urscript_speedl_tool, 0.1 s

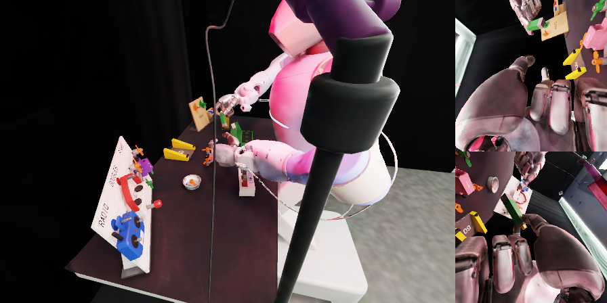R -28 383 907, -19 31 -93, 87 -39 -31, 13, tips -47 -78 196, -45 -100 196, -28 -75 101, -8 -76 93, 11 -84 84. L -31 416 726, -12 6 99, -82 56 -13, 27, tips -48 77 195, -46 112 194, -28 79 96, -7 80 91, 13 87 82. Camera 597, 0 55 83, 100 0 0

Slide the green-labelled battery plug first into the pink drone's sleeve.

speedl(in_tool([-0.022, -0.030, 0.007, 0.04, -0.17, 0.15]), a=5) # right
rq_move(239) # right
set_thumb([0.000, 0.000, 0.000]) # right
set_index([0.000, 0.000, 0.000]) # right
set_middle([0.000, 0.000, 0.000]) # right
set_ring([0.000, 0.000, 0.000]) # right
set_little([0.000, 0.000, 0.000]) # right
speedl(in_tool([-0.015, 0.016, 0.045, 0.07, -0.23, -0.22]), a=5) # left
rq_move(177) # left
set_thumb([0.000, 0.000, 0.000]) # left
set_index([0.000, 0.000, 0.000]) # left
set_middle([0.000, 0.000, 0.000]) # left
set_ring([0.000, 0.000, 0.000]) # left
set_little([0.000, 0.000, 0.000]) # left
